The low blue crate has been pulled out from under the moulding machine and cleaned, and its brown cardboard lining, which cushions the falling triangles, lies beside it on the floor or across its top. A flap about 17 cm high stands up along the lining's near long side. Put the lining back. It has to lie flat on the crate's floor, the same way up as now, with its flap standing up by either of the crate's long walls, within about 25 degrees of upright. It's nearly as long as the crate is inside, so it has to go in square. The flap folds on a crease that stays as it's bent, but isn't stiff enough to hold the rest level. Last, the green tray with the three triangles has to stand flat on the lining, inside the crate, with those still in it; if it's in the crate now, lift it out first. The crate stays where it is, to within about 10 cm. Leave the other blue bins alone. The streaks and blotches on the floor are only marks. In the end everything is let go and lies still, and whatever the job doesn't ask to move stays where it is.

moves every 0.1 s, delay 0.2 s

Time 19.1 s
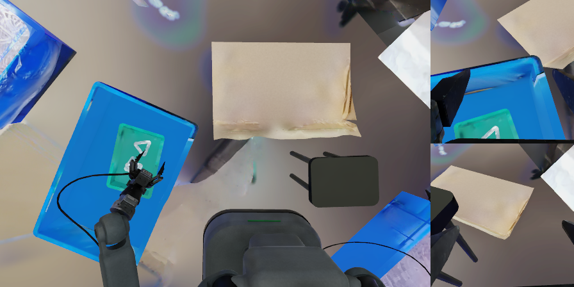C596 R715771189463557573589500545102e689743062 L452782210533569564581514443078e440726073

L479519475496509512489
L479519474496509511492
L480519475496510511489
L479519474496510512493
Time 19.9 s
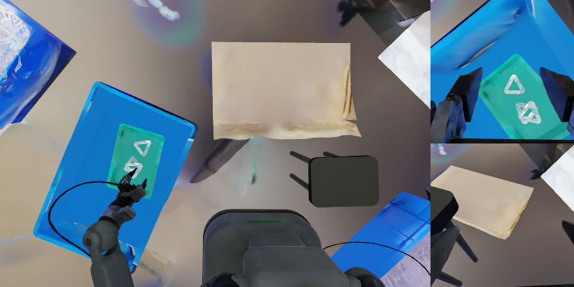C596 R715771189463557573589500545102e689743062 L435797190523585548551531420057e442721068

L481518476497510511500
L482519476498510511500
L481520474498509511500
L482521473497509511500
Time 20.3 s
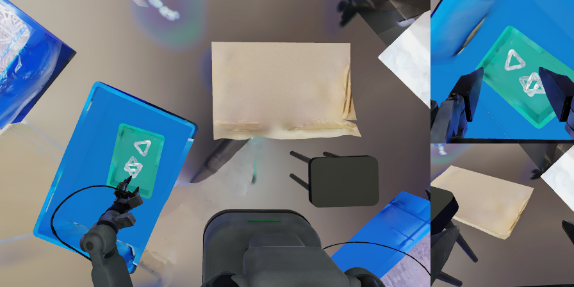C596 R715771189463557573589500545102e689743062 L426805180513590542533536413057e444721065

L483520475497510511500e508507489
L483520474497510511500e509510488
L483519476498509510500
L483519477498509510500
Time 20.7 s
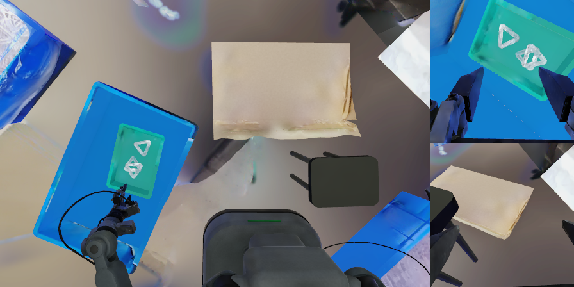C596 R715771189463557573589500545102e689743062 L418813169503593537514536408057e448721060

L482520475498509511500
L482521473498510511500
L484521473497510510500e511505488
L484521474497509510500e510506489
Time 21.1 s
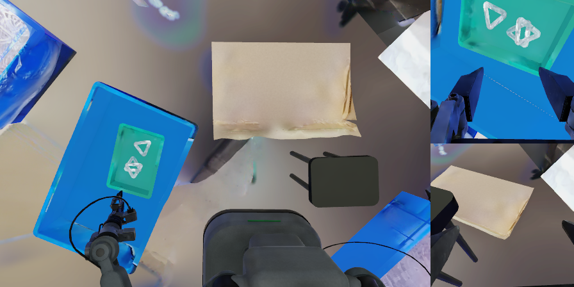C596 R715771189463557573589500545102e689743062 L409820160493593535494535407057e451722056

L484521478498508510500
L486524478498508509500
L490528483499506506500
L492531486499504504500
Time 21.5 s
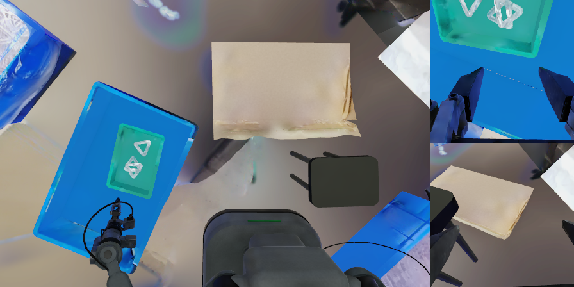C596 R715771189463557573589500545102e689743062 L402828151483592534476529407057e454723053

L495534492
L498536496e490505511
L500538498e488506514
L500538497
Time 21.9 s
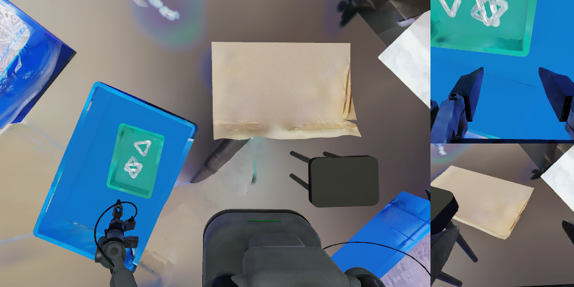C596 R715771189463557573589500545102e689743062 L400841148480592534472528408057e453726054

L500538497
L500538499
L500539498
L500536498
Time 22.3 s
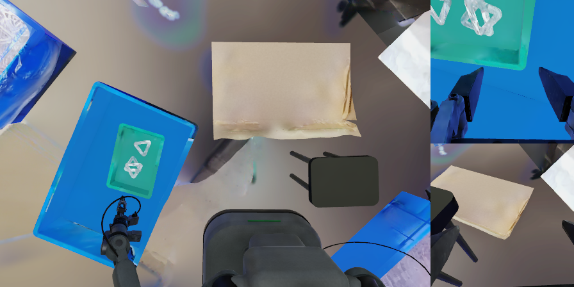C596 R715771189463557573589500545102e689743062 L400856147480592534472528408057e449730059

L499523498
L499519499
L499519500
L500519499e494506511
